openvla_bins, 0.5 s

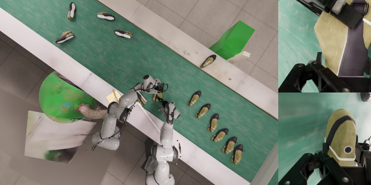R 232 56 1449, -53 -57 63, -58 -30 -76, 55. L 252 -7 1458, 53 44 73, -78 -8 62, 73. Camera 1511, -1 -6 -100

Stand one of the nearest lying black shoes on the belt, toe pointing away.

128 128 128 128 128 128 41 128 128 127 128 128 128 255
